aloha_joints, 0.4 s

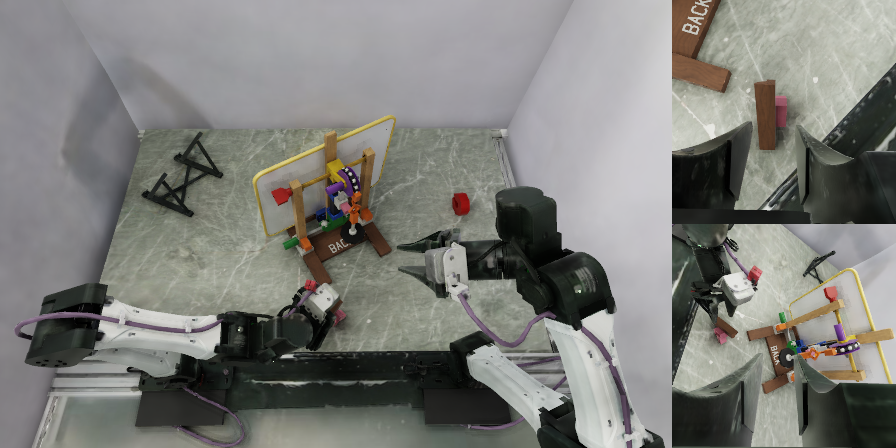R joints 22 48 81 -70 -54 -71, 108 -132 373, 13 93 -35, 80 12 59, 29. L joints -87 69 29 4 -34 -24, 103 1 101, 60 -63 -49, -72 -70 2, 41. Camera -180 -11 963, 51 -2 -86, -1 -100 1
[-1.511, 1.196, 0.498, 0.065, -0.590, -0.411, 0.48, 0.385, 0.831, 1.408, -1.228, -0.950, -1.231, 0.34]

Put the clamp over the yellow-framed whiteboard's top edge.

[-1.504, 1.200, 0.475, 0.061, -0.600, -0.400, 0.48, 0.403, 0.835, 1.422, -1.240, -0.955, -1.239, 0.35]
